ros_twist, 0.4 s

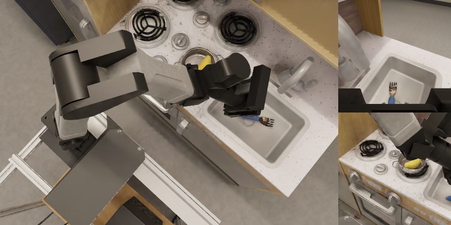R 356 -292 127, 41 -77 -49, -88 -48 2, 33. Camera 96 -237 884, 14 13 -98, 67 -74 0

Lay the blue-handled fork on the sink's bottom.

finished: true
